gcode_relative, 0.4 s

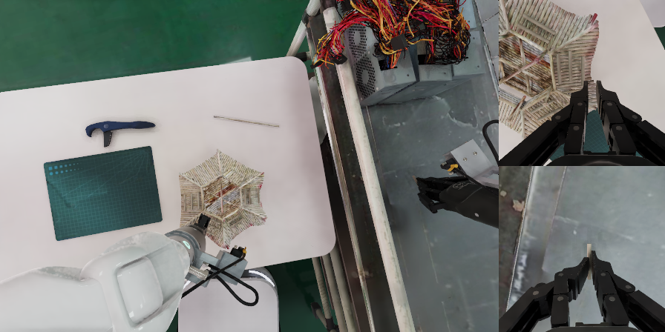R 458 -420 234, 22 11 -97, 48 -88 1, 3. L 342 67 164, -5 -5 -100, -89 46 2, 9. Camera 452 1 865, 7 -7 -100, -1 -100 7

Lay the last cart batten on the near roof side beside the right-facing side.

T1 G91 G1 X-18.0 Y46.0 Z51.1 A-0.2 B2.0 C13.9 S1.4
T2 G91 G1 X27.2 Y37.6 Z33.3 A2.4 B-1.9 C4.3 S41.5
